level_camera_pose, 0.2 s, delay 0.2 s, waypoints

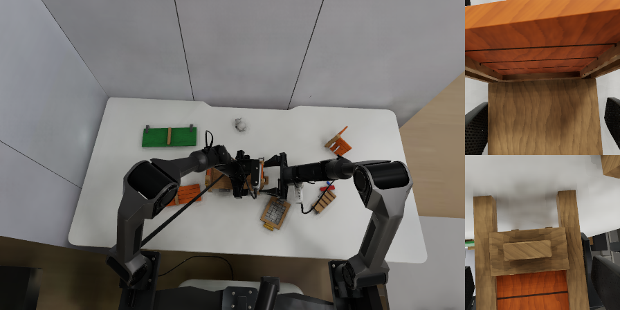R 113 902 324, -86 51 6, -8 -1 -100, 91. L 66 923 324, 50 86 -3, -7 1 -100, 91. Camera 968, 1 91 42, 100 -1 0
R528726331414551506492499400091 L516731331550586497493501400091

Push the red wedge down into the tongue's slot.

R533720331415552506492500400092 L513725332550586498494501400092
